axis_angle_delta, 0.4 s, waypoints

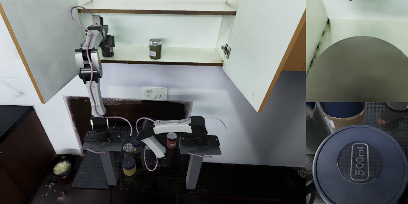R 148 31 85, 68 41 -61, 52 -85 1, 89. L 475 315 788, 86 7 -51, 8 -100 0, 77. Camera -650 -41 1141, 81 4 -58, 5 -100 0

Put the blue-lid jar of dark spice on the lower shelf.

right position: 1.0 0.8 0.4; rotation: 0.74 0.67 -0.03 0.5; gripper: 9.0
left position: 0.0 -0.1 0.1; rotation: -0.66 0.75 -0.05 0.2; gripper: 3.6
